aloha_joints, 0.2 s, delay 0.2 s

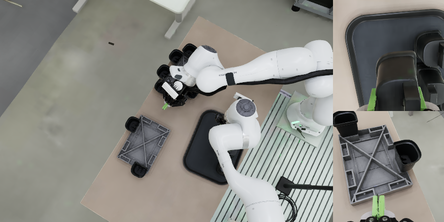R joints 7 20 20 -100 54 141 -88, 637 7 188, 16 74 -65, 97 -23 -3, 0. L joints -50 4 -4 -106 1 111 29, 350 -63 184, 0 0 -100, -99 -13 0, 46. Camera 465 289 1528, 11 -19 -97, -86 -51 0
[-0.878, 0.077, -0.071, -1.845, 0.022, 1.936, 0.509, 0.52, 0.128, 0.354, 0.356, -1.750, 0.946, 2.458, -1.536, 0.01]

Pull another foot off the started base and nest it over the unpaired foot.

[-0.909, 0.029, -0.102, -1.917, 0.023, 1.958, 0.457, 0.06, 0.128, 0.355, 0.356, -1.749, 0.946, 2.459, -1.536, 0.00]
